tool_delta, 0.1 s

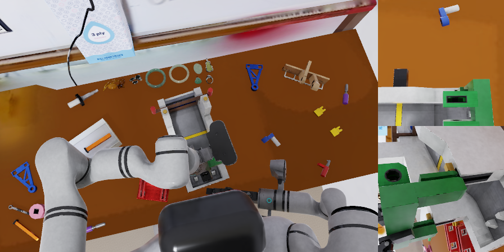R 71 899 28, -93 35 12, 32 93 -20, 29. L 48 826 102, 25 97 8, 32 -1 -95, 18. Camera 975, 0 97 25, 100 0 0

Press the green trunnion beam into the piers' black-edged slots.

R500500500500500500501 L498498504501500500482
